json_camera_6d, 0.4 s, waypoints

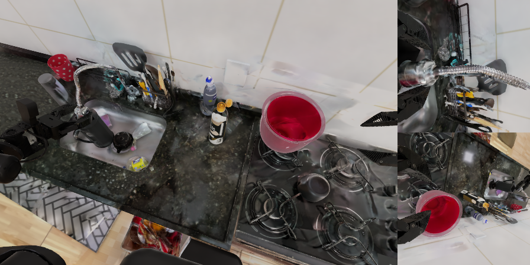R 396 13 498, -56 -1 83, 27 -95 17, 59. L -447 -92 808, 42 -52 75, 89 41 -22, 70. Camera 815, 0 -46 -89
{"right": {"position": [0.396, 0.013, 0.498], "rotation": [-0.783, -0.320, -0.533, 0.270, -0.947, 0.172], "gripper": 0.059}, "left": {"position": [-0.447, -0.092, 0.808], "rotation": [0.190, -0.754, -0.629, 0.887, 0.406, -0.219], "gripper": 0.070}}

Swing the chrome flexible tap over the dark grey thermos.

{"right": {"position": [0.396, 0.013, 0.499], "rotation": [-0.783, -0.323, -0.532, 0.271, -0.946, 0.175], "gripper": 0.060}, "left": {"position": [-0.469, -0.108, 0.816], "rotation": [0.203, -0.749, -0.631, 0.874, 0.429, -0.229], "gripper": 0.070}}
